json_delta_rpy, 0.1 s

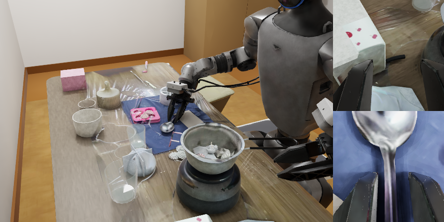R 223 -223 13, 55 49 -67, 68 -73 2, 19. L 231 258 201, 78 -46 -43, -50 -87 2, 31. Camera 528 528 505, -31 -81 -50, -94 35 0

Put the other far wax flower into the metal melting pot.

{"right": {"position": {"x": 0.4, "y": 0.0, "z": 2.2}, "grip": 0.26}, "left": {"grip": 0.39}}
